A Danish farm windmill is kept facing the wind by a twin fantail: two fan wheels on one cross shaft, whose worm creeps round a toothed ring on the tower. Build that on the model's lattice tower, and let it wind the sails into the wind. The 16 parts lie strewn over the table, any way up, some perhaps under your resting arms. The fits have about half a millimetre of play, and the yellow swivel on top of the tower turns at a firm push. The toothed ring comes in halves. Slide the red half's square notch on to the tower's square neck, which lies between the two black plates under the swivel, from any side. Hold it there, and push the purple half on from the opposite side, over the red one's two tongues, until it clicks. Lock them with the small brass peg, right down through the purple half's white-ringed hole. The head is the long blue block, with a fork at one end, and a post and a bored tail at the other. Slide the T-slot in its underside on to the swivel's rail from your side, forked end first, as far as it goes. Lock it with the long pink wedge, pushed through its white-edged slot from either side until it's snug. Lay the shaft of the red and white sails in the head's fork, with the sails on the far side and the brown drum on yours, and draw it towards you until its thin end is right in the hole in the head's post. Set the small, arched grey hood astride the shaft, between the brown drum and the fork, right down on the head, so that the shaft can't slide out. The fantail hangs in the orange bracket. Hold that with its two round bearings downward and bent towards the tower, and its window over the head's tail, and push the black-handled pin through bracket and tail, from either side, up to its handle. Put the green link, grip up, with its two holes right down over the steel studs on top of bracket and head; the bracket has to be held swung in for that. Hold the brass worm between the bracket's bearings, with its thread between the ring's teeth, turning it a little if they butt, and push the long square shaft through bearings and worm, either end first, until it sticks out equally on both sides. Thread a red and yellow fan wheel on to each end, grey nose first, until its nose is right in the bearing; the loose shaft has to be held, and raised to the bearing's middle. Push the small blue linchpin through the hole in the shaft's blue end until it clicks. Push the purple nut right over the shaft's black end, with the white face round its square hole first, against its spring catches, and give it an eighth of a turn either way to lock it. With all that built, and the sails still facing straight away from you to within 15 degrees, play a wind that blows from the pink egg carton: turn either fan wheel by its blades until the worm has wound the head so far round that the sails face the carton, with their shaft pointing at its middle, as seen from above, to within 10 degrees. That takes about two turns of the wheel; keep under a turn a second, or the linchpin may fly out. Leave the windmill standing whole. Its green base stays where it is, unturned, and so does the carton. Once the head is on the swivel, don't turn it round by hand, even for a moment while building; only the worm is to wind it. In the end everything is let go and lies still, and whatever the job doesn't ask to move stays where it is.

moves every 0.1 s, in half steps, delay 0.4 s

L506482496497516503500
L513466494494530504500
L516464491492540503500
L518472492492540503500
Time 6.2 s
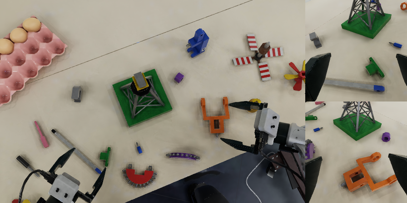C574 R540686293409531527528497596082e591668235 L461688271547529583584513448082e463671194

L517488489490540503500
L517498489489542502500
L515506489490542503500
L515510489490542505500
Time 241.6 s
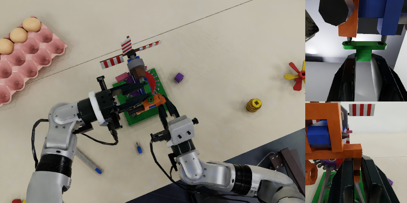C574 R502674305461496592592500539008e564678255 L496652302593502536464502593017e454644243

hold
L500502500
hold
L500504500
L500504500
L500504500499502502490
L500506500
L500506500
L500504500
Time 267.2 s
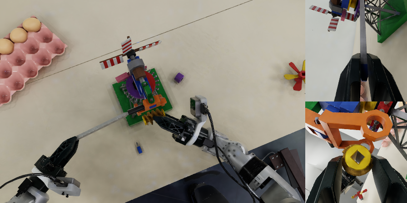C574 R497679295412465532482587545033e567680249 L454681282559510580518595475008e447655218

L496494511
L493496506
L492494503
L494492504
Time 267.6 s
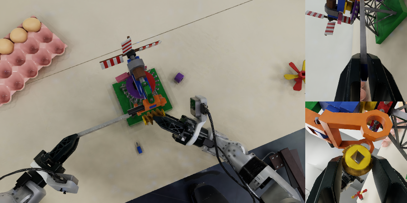C574 R497679295412465532482587545033e567680249 L455681284563513576512596474008e447654224

L493490506
L493488508
L493488508
L497496503
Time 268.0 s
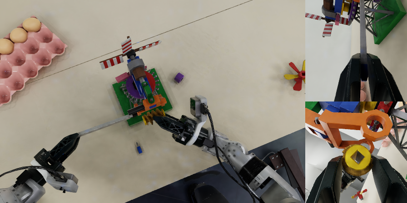C574 R497679295412465532482587545033e567680249 L455682284564515575509596473008e448653226

hold
hold
hold
R500500500500492500490
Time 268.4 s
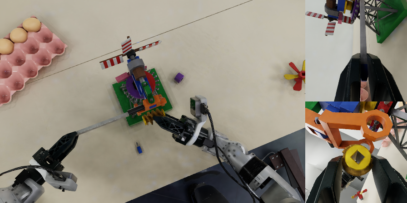C574 R497679295412465532482587545033e567680249 L454681285563514576510596474008e448653226

R497502501500486500490
R497504501500480500490
R497506501498480499490
R499506504498488499490
R499504504498494499490
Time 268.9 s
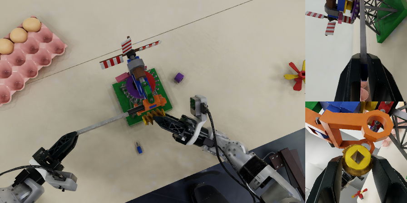C574 R496679295411465530481587545033e567679250 L454681285563514576510596474008e448653226

R500502506
R498498506
R499500508
R499500508
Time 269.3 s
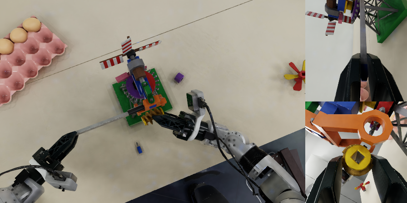C574 R496680295409465521477587543033e567678255 L454680285563514576510596475008e448653226

R501498509
R502498505
R504498506
R506498507
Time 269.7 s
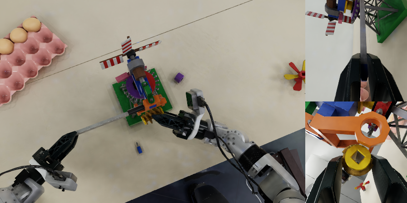C574 R496680296409465521477587543033e566677256 L454680285563514576510596475008e448653226

R505498508500510500490
R502496511500518500490
R499494513499518502490
R499492513501514503490
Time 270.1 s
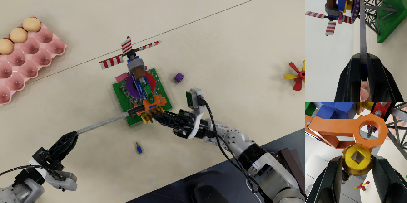C574 R496680296408465520476587543033e566677256 L454680285563514576510596475008e448653226

R500496511502512501490
R501498509502512501490
R502498507502508501490
R500498504
